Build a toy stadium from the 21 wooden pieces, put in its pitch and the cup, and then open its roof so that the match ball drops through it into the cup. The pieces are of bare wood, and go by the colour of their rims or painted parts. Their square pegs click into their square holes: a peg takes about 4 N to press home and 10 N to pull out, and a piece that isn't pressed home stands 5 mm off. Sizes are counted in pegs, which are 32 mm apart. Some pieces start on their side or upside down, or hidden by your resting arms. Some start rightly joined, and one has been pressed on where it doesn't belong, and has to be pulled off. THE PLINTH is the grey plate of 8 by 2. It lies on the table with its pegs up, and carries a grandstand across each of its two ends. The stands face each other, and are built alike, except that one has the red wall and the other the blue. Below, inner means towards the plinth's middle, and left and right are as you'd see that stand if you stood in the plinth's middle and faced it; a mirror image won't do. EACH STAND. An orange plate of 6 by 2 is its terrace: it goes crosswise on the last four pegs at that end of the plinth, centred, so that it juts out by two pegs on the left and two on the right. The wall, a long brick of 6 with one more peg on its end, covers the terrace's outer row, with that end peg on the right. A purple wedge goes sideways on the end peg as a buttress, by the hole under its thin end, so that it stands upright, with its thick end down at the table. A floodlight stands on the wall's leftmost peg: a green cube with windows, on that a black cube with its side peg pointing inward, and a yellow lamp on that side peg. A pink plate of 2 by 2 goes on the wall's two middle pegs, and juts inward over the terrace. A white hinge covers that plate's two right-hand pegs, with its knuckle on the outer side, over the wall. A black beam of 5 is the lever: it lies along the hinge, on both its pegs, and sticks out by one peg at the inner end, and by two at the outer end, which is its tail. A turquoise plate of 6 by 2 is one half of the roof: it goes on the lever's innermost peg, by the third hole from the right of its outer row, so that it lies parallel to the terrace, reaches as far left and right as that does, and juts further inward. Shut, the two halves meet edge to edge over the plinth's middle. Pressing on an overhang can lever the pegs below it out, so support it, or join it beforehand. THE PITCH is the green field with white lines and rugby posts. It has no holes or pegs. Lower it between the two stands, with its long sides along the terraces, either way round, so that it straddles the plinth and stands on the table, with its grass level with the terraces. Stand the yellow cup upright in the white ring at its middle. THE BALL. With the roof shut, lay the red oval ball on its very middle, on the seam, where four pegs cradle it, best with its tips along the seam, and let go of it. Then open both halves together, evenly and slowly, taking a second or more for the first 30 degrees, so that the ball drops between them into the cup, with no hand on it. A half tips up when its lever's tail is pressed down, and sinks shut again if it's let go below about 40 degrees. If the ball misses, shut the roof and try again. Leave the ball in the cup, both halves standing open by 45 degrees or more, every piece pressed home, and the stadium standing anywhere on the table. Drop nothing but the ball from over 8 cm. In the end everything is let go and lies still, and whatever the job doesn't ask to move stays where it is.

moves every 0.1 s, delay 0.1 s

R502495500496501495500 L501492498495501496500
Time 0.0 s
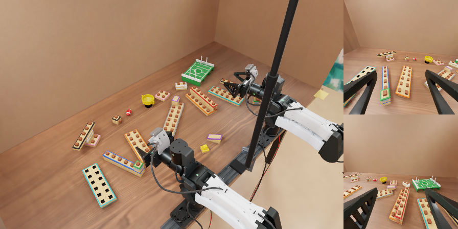C544 R564672483422495562562501579096 L474681400429509570569490572096

R504489501492501490500 L501485495489501491500
R507482502488502485500 L502472492483502487500
R509477502487502483500 L502461491481503486500
R509480503484503479500 L503462492478505484500
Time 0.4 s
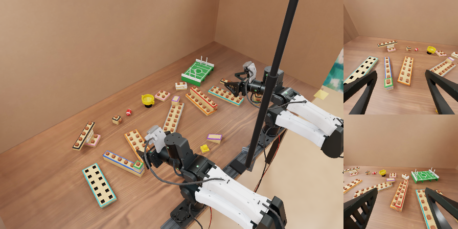C544 R566673483424517563564503577096 L475682397433535565567491574096

R510482504482503476500 L502464493476506482500
R510481505482503475500 L501465492475506482500
R510481507483504475500 L498465491475505483500
R510482508484503475500 L497468492477505486500
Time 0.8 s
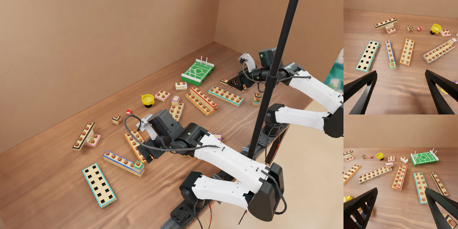C544 R569671482437557553566504575096 L479676392454573550569494572096

R509484508484503475500 L495471493479504488500
R508485508486503478500 L495477494483503491500
R507486507488503480500 L495481494486503493500
R507488505490503484500 L495486496492502498500
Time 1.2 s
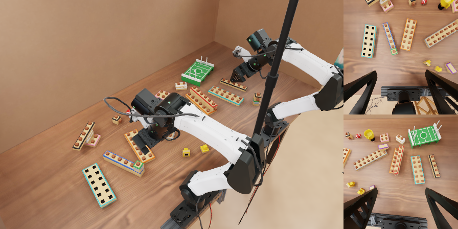C544 R573669483461585536569501572096 L480671389475592529571497570096

R507491504491503486500 L495486499497501503500
R504491503496502493500 L495488501500500504500
R501492504 L496490501501500504500
R500492502 L496491501501500503500
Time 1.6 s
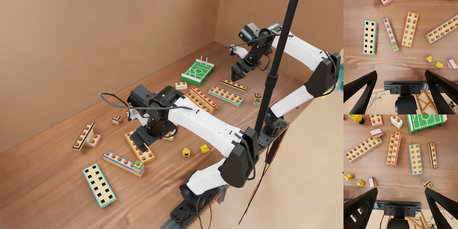C544 R575668484475593526570499571096 L480669388478594525572499569096

R500492501 L497491501501500503500
R500493501 L497492501
R500493501 L498496500
R500495501 L499498500
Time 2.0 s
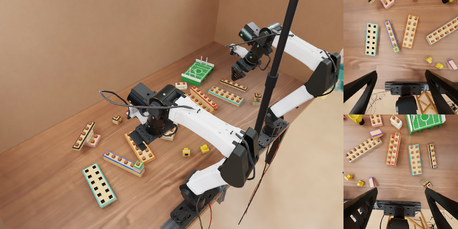C544 R575667484475593526571499571096 L479668388476594525572500570096

R500497501
hold
hold
hold
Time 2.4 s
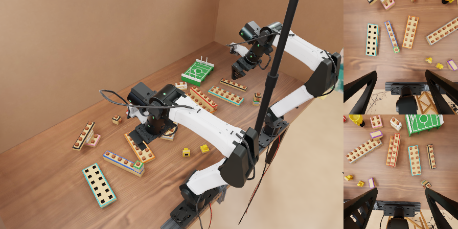C544 R575666484475593527571498571096 L479667388475593525572500569096

hold
L497505514501505500500
L493509528502511499500
L491518545503517499500
L492524554503521499500
L500532561503525497500
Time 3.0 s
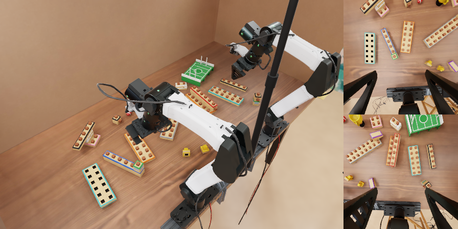C544 R575666484475593527571498570096 L474669398476592530580501561096

L507540562501527496500
L515545562501528495495
L520546560501528496495
L526546557502527496500
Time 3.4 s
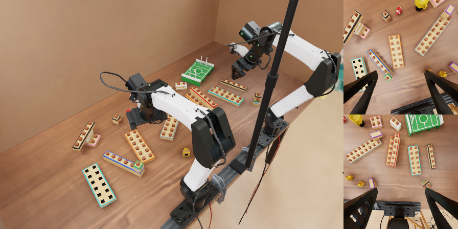C544 R575666484475593527571498570096 L473678418483591538592501539094

L530546555502527496500
L536548551501526496500
L539550549501526496500
L543552543501525496500
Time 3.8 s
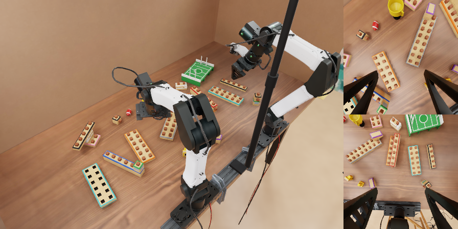C544 R575666484475593527571498570096 L480692442495589545600501508091

L545553539501524496500
L544552530501521496500
L542550524500518496500
L530541519500512497500
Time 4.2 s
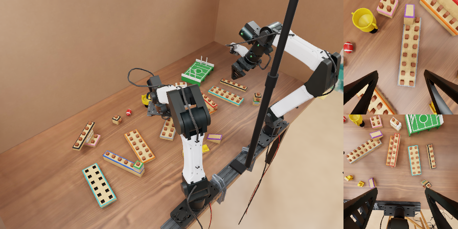C544 R575666484475593527571498570096 L491706458506587549599502484091

L520533519500507498500
L511521510500504497500
L507512504500502497500
L504502504
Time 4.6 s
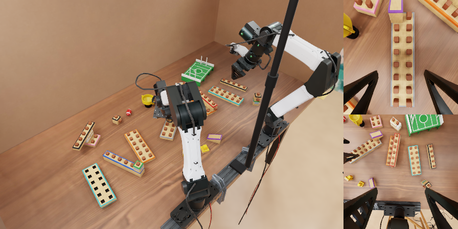C544 R575666484475593527571498570096 L496716463510588547597501477091

L504501504
L504501503
L504501503
L504502502
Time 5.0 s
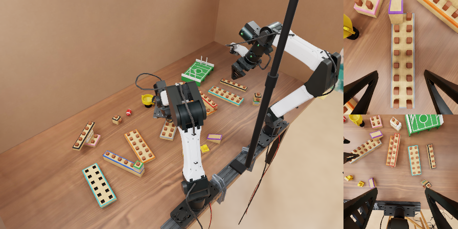C544 R575666484475593527571498570096 L497716463511587548597501477091

L503502501
L502502500
hold
hold
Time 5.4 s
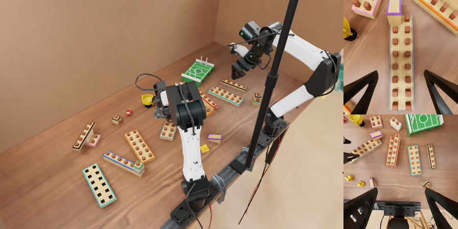C544 R575666484475593527571498570096 L497716464512587548597500476091

hold
hold
L502507505
L504513510
L505519512500500500500
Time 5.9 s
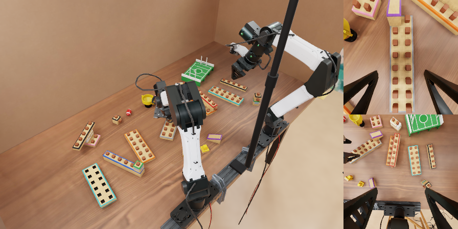C544 R575666484475593527571498570096 L498717465513586549597500475091

L504520513
L502516511
L501514510
L500508508
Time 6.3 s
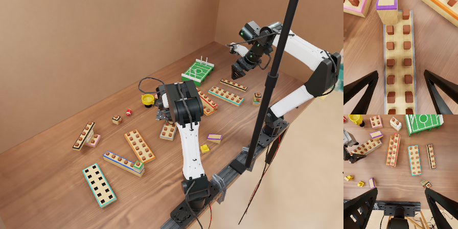C544 R575666484475593527571498570096 L499724468514586549596500473091

L499505506
L498501504
L497500503
L497499503
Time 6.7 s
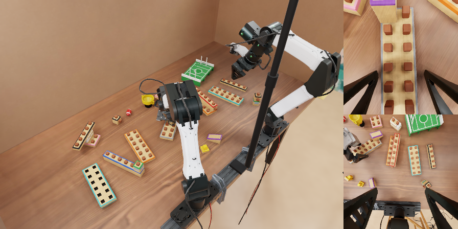C544 R575666484475593527571498570096 L500726470514586549596499473091

L497499502
L497499502
L498499502
L498499502
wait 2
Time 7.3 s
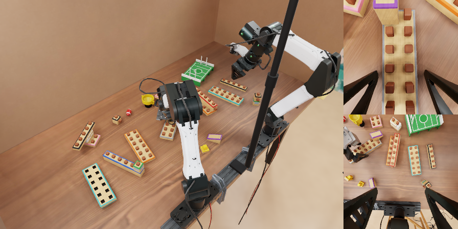C544 R575666484475593527571498570096 L500726471513586549597500475091

hold
hold
hold
R490501502496506502500 L500500500500501500460
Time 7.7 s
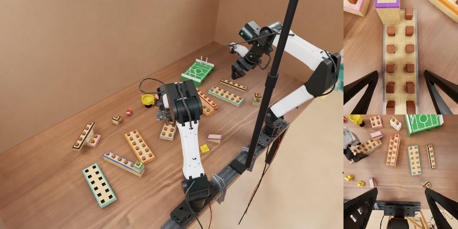C544 R575666484475593527571498570096 L500726471512586549597500476091

R479501504492512505500 L500500499500501500460
R466505505486522508500 L500500499500501500481
R459508506482529509500 L500500499500501500488
R451512505479536510500 L500479500502501501488
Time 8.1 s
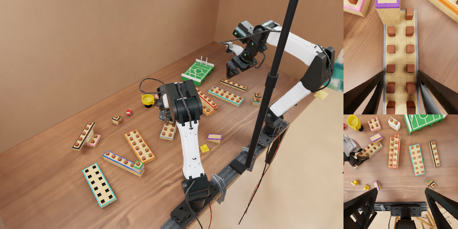C544 R569668486476595522579505561096 L499726471512586549597500476063

R447515503477540509500 L500458502503501501488
R445519500476543507460 L498449493503510502490
R444521498475544506460 L495443487504519503490
R444526494475545504479 L496451485508531503490
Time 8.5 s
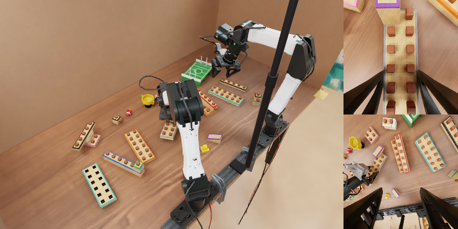C544 R552674487478597510595519526066 L501722466515589542596497472063

R445529491475546502500 L496463482511538503490
R446534487475546499500 L503495474508539499490
R447538485476546496500 L511520469505537496490
R449544481477546494500 L512530478505527496490
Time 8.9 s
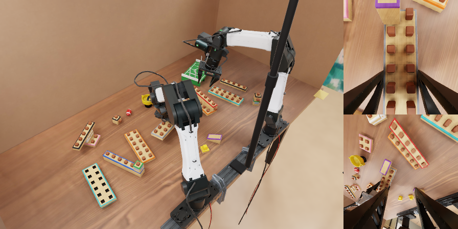C544 R534684485480598496596519480055 L498717459527589537583498444063

R451548478478546492500 L512539482502517496490
R467555477481539491500 L509527489502510496490
R481560477483533490500 L506513492502505496490
R492550485489522493500 L505506496502504498490
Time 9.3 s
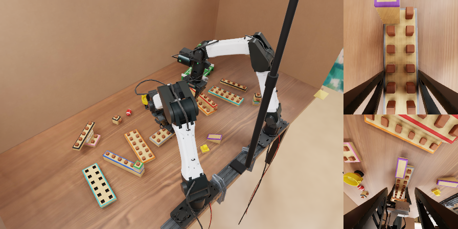C544 R519700480483597484581505442055 L500726457534588534572500431063

R498543491493513495500 L504502500502503498490
R500527494497507497500 L503502499501502498490
R503517494497503497500 L503502499
R505512493497501497500 L503501499
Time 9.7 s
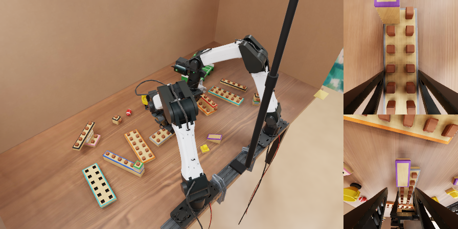C544 R516710479483597482572500431055 L500726457534587535571501430063

R505511493498500497500 L503502499
R505511493498500497500 L503502499
R505511493498500497500 L503502499
R504510494498500498500 L503502499
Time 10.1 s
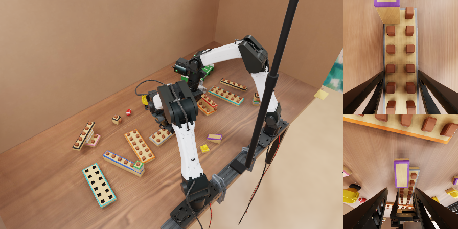C544 R516711478484597482571498430055 L500726457534587535571501430063

R502506496 L503501499
R501502498 L503501499
L503501499
L503501499
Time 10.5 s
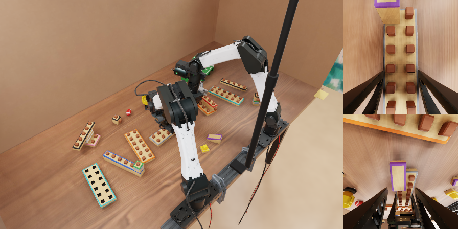C544 R517713477486597480571496430055 L500726457535587535571500430063

L502501499
L502501499
L502501499
L501501499
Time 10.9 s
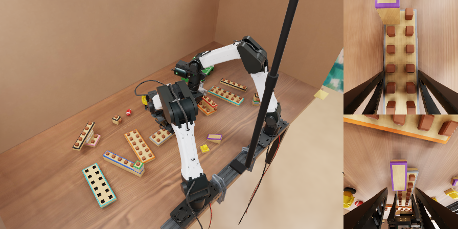C544 R517713477485597480571496430055 L500726457536586536570500429063

L501501498
L501501498
L501501498
L500501499
L500501498
L501501498
R499503501 L501501499
R497506501501500501500 L501501498
R498509501 L500501499
R500512500
R501512500
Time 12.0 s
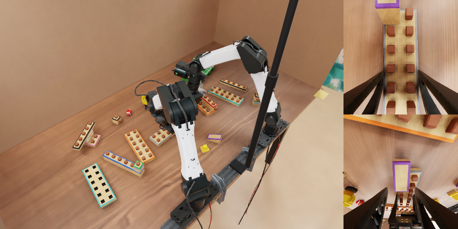C544 R516714477483597481572499430055 L500726457536586536570500429063

R501512500 L500501499
R501508500 L500501499
R501505500
R501504500
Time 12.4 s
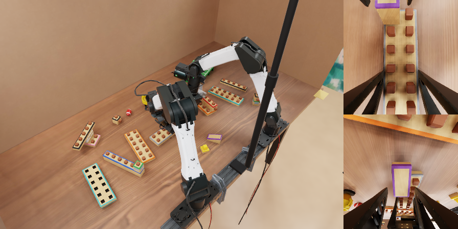C544 R516717477484597481572498430055 L500726457536586536570500429063

R501503500
R501503500
R501502500
hold
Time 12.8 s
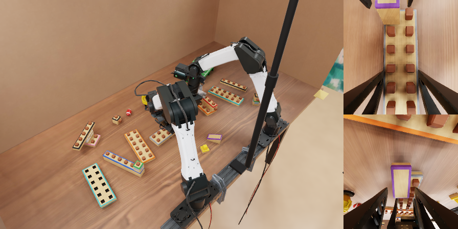C544 R516717477484597481572498430055 L500726457536586536570500429063

hold
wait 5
R500502501501500500478 L500503497498500501490
R500504501501500500478 L499505494497500501490
R501504500501500499490 L498507493496499501490
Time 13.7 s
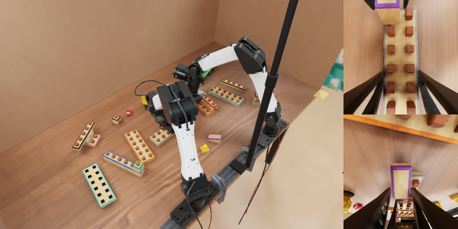C544 R516718477484597481571498430038 L500726457536586536570500429063

R501502501 L499509491495499502490
R501503501 L499511489494499502490
R500504500 L499514486493499502490
R501505500 L498517483491499502490
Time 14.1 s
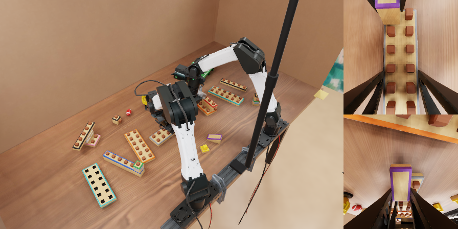C544 R516719477484597481571498430033 L500726457536586536570500429063

R501505500 L499520480489499502490
R501503501500501500486 L499528471485499503490
R501502501500501500486 L499537462481499504490
R502501501500500499489 L499549446473499505490
